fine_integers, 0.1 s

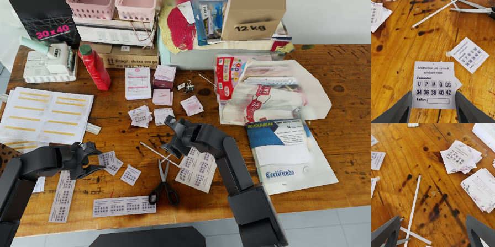R 454 -120 86, 33 63 -70, 88 -48 -2, 75. L 397 112 59, 19 -68 -71, -97 -25 -1, 49. Camera 148 -87 821, 44 -12 -89, -9 -99 8
45434,-11953,8565,-22195,-13092,-9117,7486,39749,11224,5881,20098,-15603,8409,4912

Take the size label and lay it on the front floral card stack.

45551,-10976,8464,-21611,-13775,-8832,7461,41435,8461,6093,19260,-16234,7938,3929
